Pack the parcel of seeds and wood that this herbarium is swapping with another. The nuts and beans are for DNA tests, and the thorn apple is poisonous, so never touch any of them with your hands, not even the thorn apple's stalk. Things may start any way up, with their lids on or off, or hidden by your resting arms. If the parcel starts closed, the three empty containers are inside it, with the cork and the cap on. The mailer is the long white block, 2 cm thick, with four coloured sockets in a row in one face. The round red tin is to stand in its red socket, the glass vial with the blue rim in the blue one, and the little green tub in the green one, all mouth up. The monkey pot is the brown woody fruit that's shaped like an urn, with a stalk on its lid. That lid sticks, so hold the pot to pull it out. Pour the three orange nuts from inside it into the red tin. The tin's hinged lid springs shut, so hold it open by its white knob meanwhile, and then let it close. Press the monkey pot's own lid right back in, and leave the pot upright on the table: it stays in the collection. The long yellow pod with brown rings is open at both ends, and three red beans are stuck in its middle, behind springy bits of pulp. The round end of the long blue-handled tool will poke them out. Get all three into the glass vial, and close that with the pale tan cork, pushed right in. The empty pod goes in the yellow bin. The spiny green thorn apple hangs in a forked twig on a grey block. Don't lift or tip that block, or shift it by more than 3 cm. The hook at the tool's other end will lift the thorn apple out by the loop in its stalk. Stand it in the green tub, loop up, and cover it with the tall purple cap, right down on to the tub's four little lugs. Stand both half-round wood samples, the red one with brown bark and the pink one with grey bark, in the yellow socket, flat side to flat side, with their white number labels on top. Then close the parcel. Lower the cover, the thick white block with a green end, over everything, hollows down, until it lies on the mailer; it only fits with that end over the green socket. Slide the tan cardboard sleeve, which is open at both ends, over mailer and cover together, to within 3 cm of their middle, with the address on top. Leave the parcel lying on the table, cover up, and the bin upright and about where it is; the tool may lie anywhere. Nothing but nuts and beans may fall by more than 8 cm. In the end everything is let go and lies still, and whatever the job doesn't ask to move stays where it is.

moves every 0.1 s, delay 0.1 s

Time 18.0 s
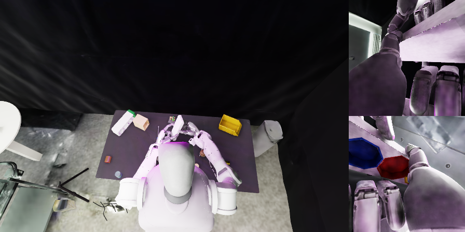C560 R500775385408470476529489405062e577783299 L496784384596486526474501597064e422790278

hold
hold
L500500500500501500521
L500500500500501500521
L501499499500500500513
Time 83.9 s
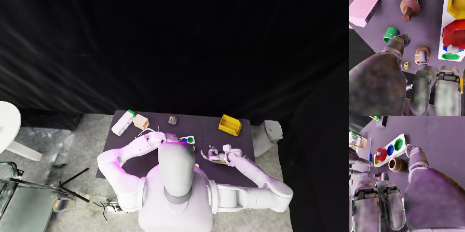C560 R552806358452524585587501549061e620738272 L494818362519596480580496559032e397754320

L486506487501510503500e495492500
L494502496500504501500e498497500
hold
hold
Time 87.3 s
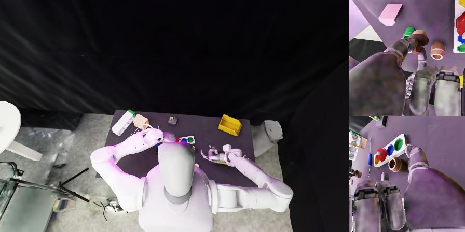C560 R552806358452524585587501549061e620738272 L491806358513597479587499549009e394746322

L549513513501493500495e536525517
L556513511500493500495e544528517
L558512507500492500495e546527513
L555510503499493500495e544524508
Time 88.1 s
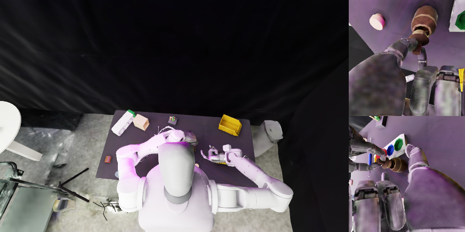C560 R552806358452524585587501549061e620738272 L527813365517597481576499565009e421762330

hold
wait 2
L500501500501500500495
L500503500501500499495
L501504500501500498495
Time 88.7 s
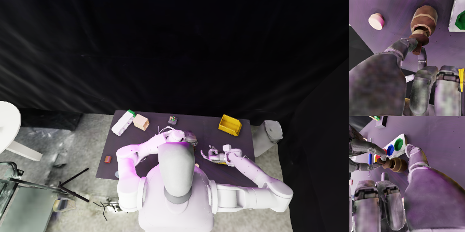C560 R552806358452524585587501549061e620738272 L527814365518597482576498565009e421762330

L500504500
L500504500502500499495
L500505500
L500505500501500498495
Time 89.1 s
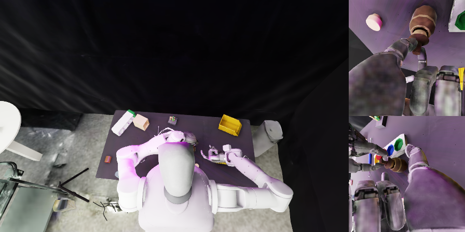C560 R552806358452524585587501549061e620738272 L527815365520597483576496565009e421763329

L500503500
L499504500
L500504500
L500504499
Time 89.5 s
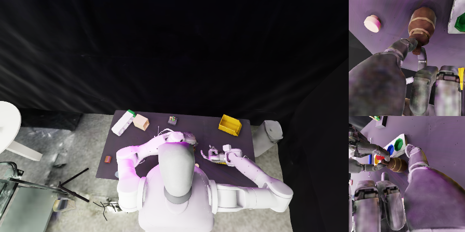C560 R552806358452524585587501549061e620738272 L527817365521596484576494565009e421764329

L500504499
L500504500
L499505500
L499505500
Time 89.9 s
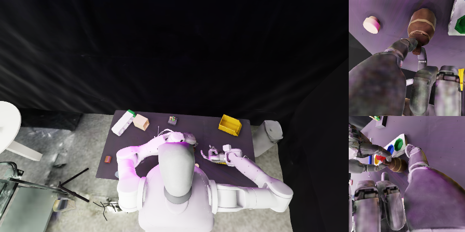C560 R552806358452524585587501549061e620738272 L527818365522596484576494565009e421764328

L500505500
L500503500
L499503499
L500500500
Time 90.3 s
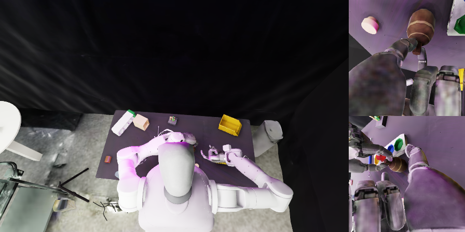C560 R552806358452524585587501549061e620738272 L527819365522596484575493565009e421764328

hold
hold
hold
hold
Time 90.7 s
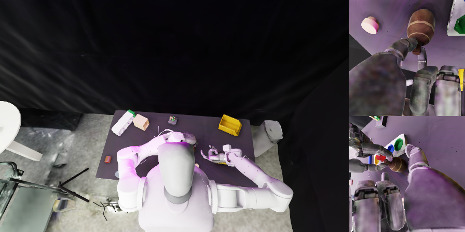C560 R552806358452524585587501549061e620738272 L527819365522596484576494565009e422764328

L499501500500500500525
L500501500500500499525
L500500499500500499516
hold
L499490499
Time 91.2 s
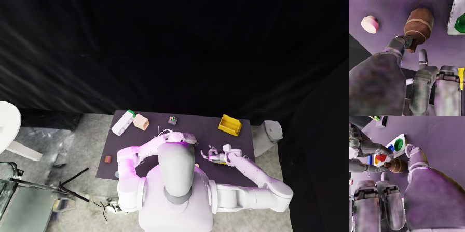C560 R552806358452524585587501549061e620738272 L528818365523596484576493565027e421764328

L498480499
L500484502
L500496501
hold
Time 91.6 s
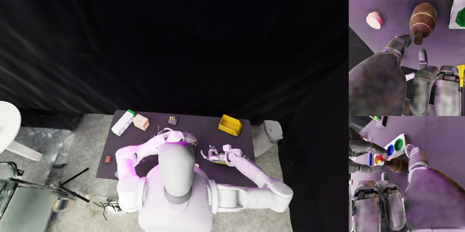C560 R552806358452524585587501549061e620738272 L527814365522596484576494565027e420763329

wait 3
L501498500e500501500
L505496497499499498500e501504497
L509493494497498494500e501509493
L512489490495498491500e502514489
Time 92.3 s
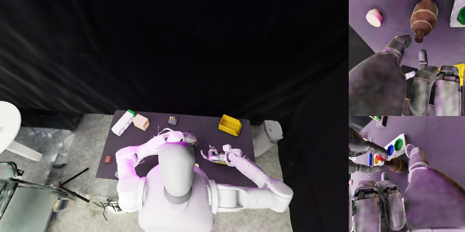C560 R552806358452524585587501549061e620738272 L528812364525595483575492566027e420764328

L514486488494497489500e502517485
L515482488493496487500e503520482
L514479490492494485500e504523477
L511477493491492484500e504525472
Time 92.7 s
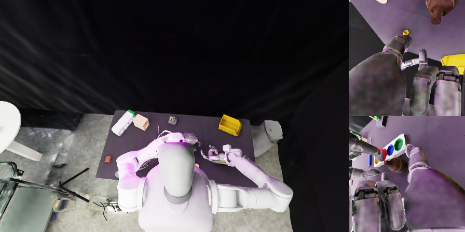C560 R552806358452524585587501549061e620738272 L535804360545586476567484572027e421773319

L505477497490490483500e504525468
L497477502489488483500e503525463
L489480507489486483500e503524458
L479484512489484483500e503522454
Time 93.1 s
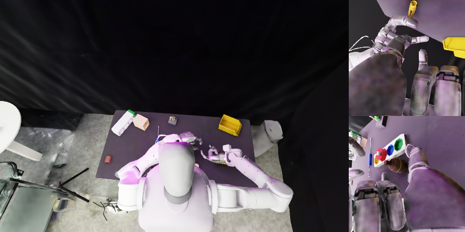C560 R552806358452524585587501549061e620738272 L535796360567570475551481584027e423782306

L468490516489481484500e503519450
L457498518489479486500e503515446
L445507518489477489500e503510443
L435514515489476491500e502505442
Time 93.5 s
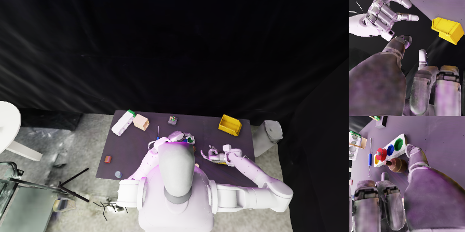C560 R552806358452524585587501549061e620738272 L519793367586550489521487597027e424789285

L425522509489475494500e502500440
L417528502490474497500e502494440
L411532493490474500500e502489440
L408533483490475503500e503483442
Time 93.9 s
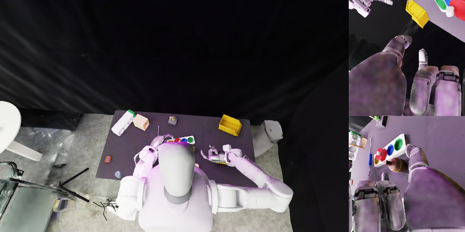C560 R552806358452524585587501549061e620738272 L485802370589543516482501598027e425788260

L406532474490476506500e503479445
L406529465490478509500e502474449
L409523458491480511500e502470452
L415516453491482512500e503468457
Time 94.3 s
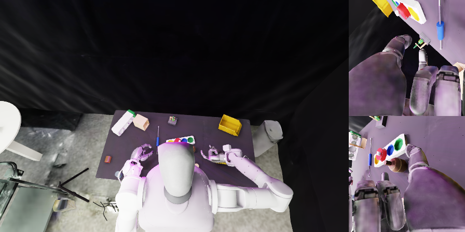C560 R552806358452524585587501549061e620738272 L445814357574556538449510585027e427779237

L420509450491484513500e503466461
L427503451492486514500e503466466
L435497453493489514500e503467471
L444493457493491513500e503469476
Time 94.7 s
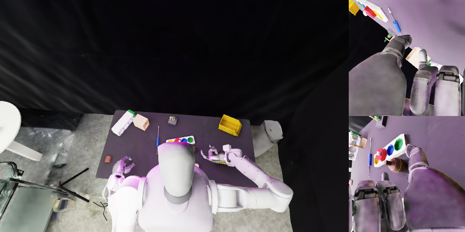C560 R552806358452524585587501549061e620738272 L412817337551574544429507570027e428765221

L454490462494493512500e503472481
L462489468494494510500e503475485
L471489475495496508500e502480489
L480492483497498506500e502486492
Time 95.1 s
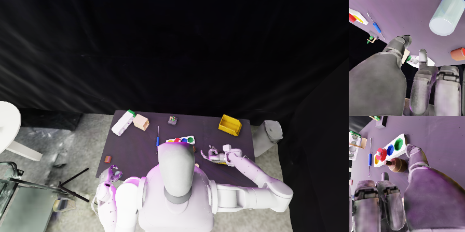C560 R552806358452524585587501549061e620738272 L394813321534584541422501562027e429754214

L489495490499499504500e501492496
L496498496e501496498
hold
hold
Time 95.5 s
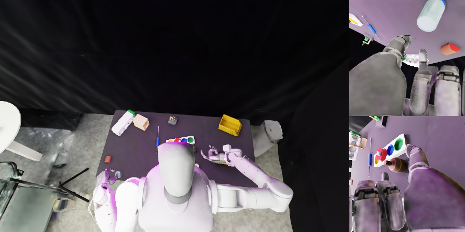C560 R552806358452524585587501549061e620738272 L389811318529587540421498561027e429751212

hold
hold
L500506500500500500531
L500511499500500500531
L501512499500500500517e487494500
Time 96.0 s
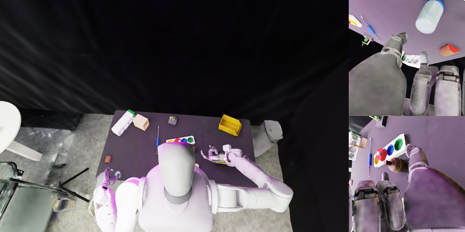C560 R552806358452524585587501549061e620738272 L389813318529587540421498561049e429751212

L501511500e484492500
L500511499
L500510500
L500507500
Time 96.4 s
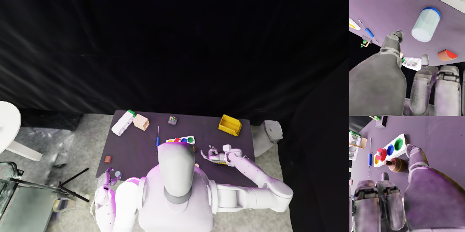C560 R552806358452524585587501549061e620738272 L390818317529587540421498561058e425750212

L500506500e491497501
L500506500e490496501
L500507500
L500506500
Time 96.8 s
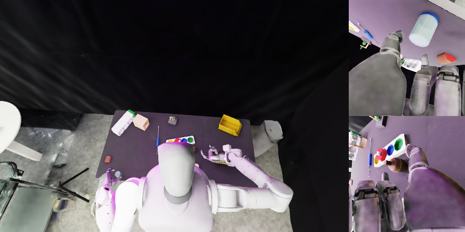C560 R552806358452524585587501549061e620738272 L390821317529587540421498561058e423749213

L500505501
L500505501
L500504500
L500503500
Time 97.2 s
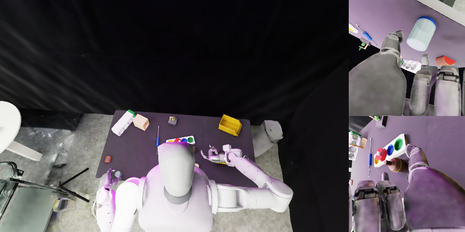C560 R552806358452524585587501549061e620738272 L390823317529587540421498561058e423750213

L500504500
L500504501
L500504501
L500503500
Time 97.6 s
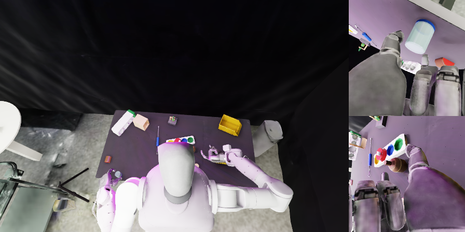C560 R552806358452524585587501549061e620738272 L389825317529587540421498561058e423751214

L501503500
L501504501
L500504501
L500504500
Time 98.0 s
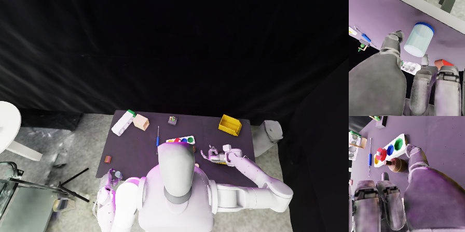C560 R552806358452524585587501549061e620738272 L390826317529587540421498561058e422752214

L500502500
hold
hold
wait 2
L500500500500500500461
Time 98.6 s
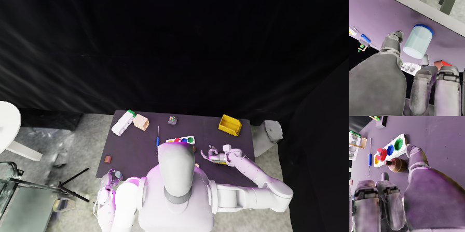C560 R552806358452524585587501549061e620738272 L390827317529587540421498561058e422752214

L500500500500500500461
L500500500500500500484
L500500500500500500488
L500500500500500500488
L500500500500500500488
L500489500
L500478500
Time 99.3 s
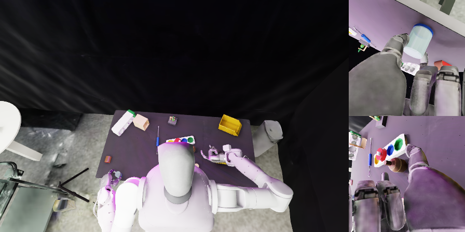C560 R552806358452524585587501549061e620738272 L390826317529587540421498561037e422752214

L499486499
L500497499
hold
hold
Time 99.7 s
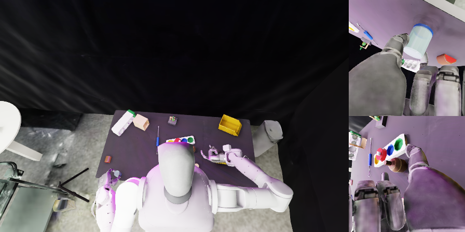C560 R552806358452524585587501549061e620738272 L390821317529587540421498561037e423750213

hold
L503501503500500498490e499503501
L513503514503501495490e498510505
L527504528507502492490e497519510
L540502541511504488490e497527516
L551499551513506485490e496533523
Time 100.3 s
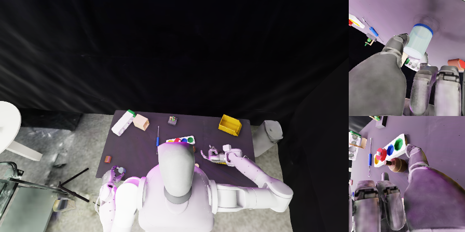C560 R552806358452524585587501549061e620738272 L398823326538581545422501563037e422756217

L562493560515508482490e495538530
L571484564516510481490e495539536
L577476563516512482490e495538542
L581467562516514482490e495536548
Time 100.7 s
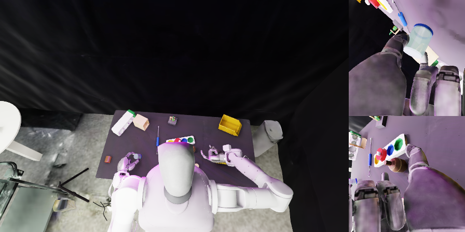C560 R552806358452524585587501549061e620738272 L426819351563556554432506573037e420771230

L583459557516516483490e495533553
L581453549516516485490e496527555
L578451539515516487490e496521556
L571452530513517490490e496515555
